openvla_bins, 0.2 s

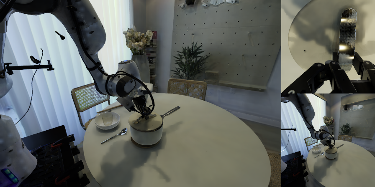R 26 131 791, 27 81 53, -53 -33 78, 26. Camera 603, -1 -92 -40

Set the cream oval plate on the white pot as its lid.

130 129 130 128 128 128 0
